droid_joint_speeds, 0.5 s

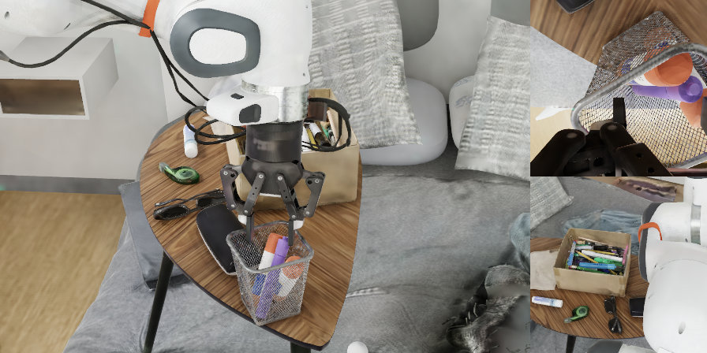R joints -8 33 4 -75 -17 103 105, 698 -111 114, -5 -23 -97, 98 -22 0, 54. Camera 656 -1123 820, 3 86 -52, 100 -4 -1

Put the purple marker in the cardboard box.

[0.01, 0.01, 0.00, -0.01, 0.00, 0.01, 0.01, 0.39]
